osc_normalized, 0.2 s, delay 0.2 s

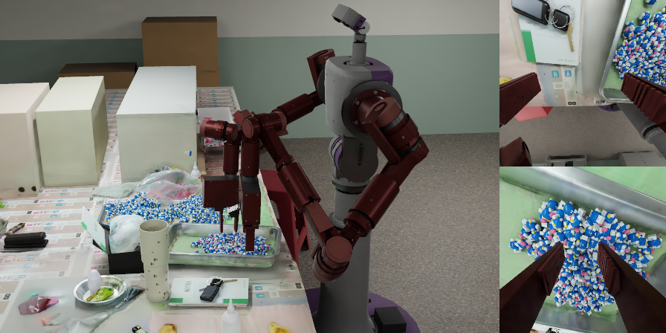R 414 146 61, 5 6 -100, -99 -10 -5, 36. L 380 393 151, 2 -2 -100, -4 -100 2, 92. Camera 526 1772 852, -10 -93 -34, -99 11 0

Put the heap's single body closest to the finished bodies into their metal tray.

[0.042, -0.282, 0.014, -0.027, 0.023, 0.009, 0.22, 0.000, 0.000, 0.000, 0.000, 0.000, 0.000, -1.00]
